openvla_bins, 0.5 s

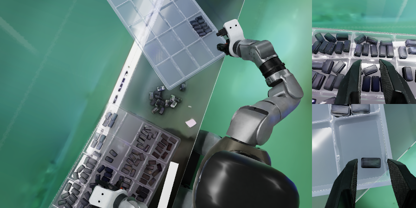R 249 -221 901, -24 -33 92, 91 -40 10, 34. L -187 250 750, -76 -23 61, 41 -89 19, 20. Camera 881, 0 -22 -98

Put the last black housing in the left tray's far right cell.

128 129 134 130 127 128 105 128 128 128 128 128 128 57
